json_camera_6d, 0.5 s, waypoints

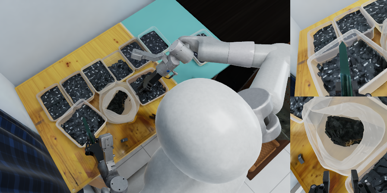R -22 -28 1102, -63 55 54, 8 -64 76, 31. L -216 170 1016, -50 -58 65, 86 -23 46, 15. Camera 1137, 0 -40 -92
{"right": {"position": [-0.022, -0.028, 1.102], "rotation": [-0.768, -0.528, -0.362, 0.084, -0.643, 0.761], "gripper": 0.031}, "left": {"position": [-0.216, 0.170, 1.016], "rotation": [0.112, -0.782, -0.613, 0.859, -0.235, 0.455], "gripper": 0.015}}

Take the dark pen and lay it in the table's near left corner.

{"right": {"position": [0.028, -0.022, 1.123], "rotation": [-0.802, -0.012, -0.597, -0.315, -0.841, 0.439], "gripper": 0.032}, "left": {"position": [-0.259, 0.304, 1.007], "rotation": [-0.221, -0.675, -0.704, 0.818, -0.521, 0.242], "gripper": 0.009}}
